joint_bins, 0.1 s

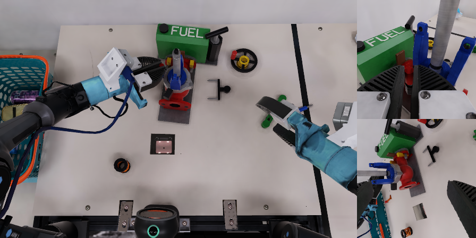R joints -21 50 -34 54 53 -5, 259 -210 200, 68 44 -58, -29 -56 -77, 93. L joints -10 108 -53 68 -51 -39, 416 40 130, 50 -82 -29, -85 -53 2, 11. Camera 106 -15 709, 28 1 -96, 0 -100 -1

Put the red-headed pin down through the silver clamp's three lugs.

128 128 128 128 128 128 254 128 129 128 127 128 130 0
